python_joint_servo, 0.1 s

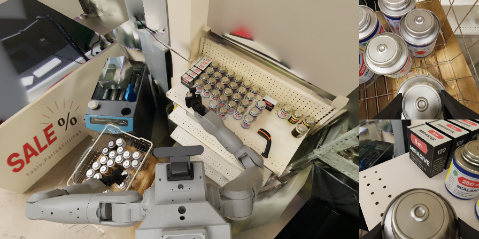R joints -34 -33 42 101 -63 -37 -37, 729 -108 59, 88 17 -45, 20 -98 1, 61. L joints 24 82 -90 -98 55 -13 3, 315 420 -296, 50 -44 -75, -65 -76 1, 43. Camera -104 -5 1197, 50 -1 -87, -6 -100 -2
right.servo_j([-0.602, -0.579, 0.730, 1.759, -1.098, -0.642, -0.651])
right.gripper.move(0.061)
left.servo_j([0.416, 1.433, -1.568, -1.705, 0.952, -0.229, 0.056])
left.gripper.move(0.043)

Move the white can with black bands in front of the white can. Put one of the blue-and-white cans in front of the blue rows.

right.servo_j([-0.640, -0.571, 0.694, 1.798, -1.134, -0.693, -0.686])
right.gripper.move(0.020)
left.servo_j([0.437, 1.518, -1.549, -1.796, 0.962, -0.215, 0.057])
left.gripper.move(0.000)
